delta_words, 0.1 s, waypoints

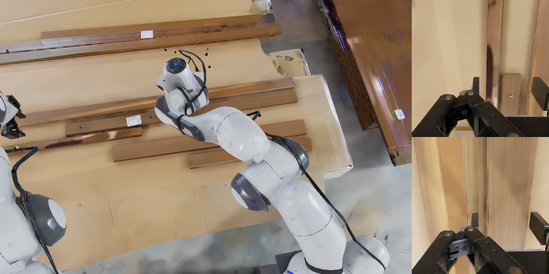R -99 1234 585, -1 100 1, 16 1 -99, 63. L -634 1042 439, 0 100 0, -16 0 99, 64. Camera 1260, 0 93 36, 100 0 0

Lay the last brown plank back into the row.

R right 3 down 7 near 5 tipnear 1 tipright 1 open 1 L near 1 tipaway 0 open 1
